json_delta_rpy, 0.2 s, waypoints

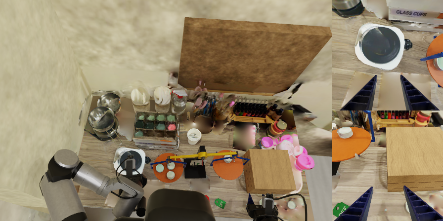R 259 -412 132, 85 2 -53, 4 -100 2, 59. L 311 154 132, 57 8 -82, 14 -99 0, 46. Camera 31 14 1301, 48 1 -88, 7 -100 2

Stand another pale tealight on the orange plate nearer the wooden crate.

{"right": {"position": {"x": -7.9, "y": -12.9, "z": -15.4}, "rotation": {"roll": 0.1, "pitch": 0.9, "yaw": -1.7}}, "left": {"position": {"x": -0.2, "y": 0.0, "z": -0.2}}}
